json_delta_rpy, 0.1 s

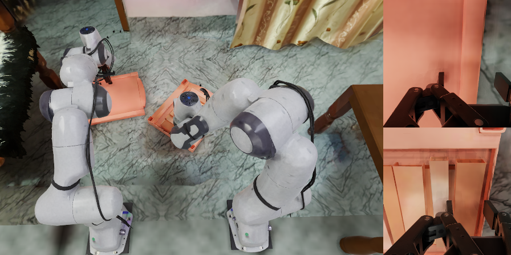R 392 5 58, 10 14 -98, -80 60 1, 45. L 757 400 28, 0 0 -100, 98 21 0, 70. Camera -129 -30 1114, 46 -3 -89, -3 -100 2

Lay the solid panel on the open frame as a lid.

{"right": {"position": {"x": -0.1, "y": -1.5, "z": 8.6}}}
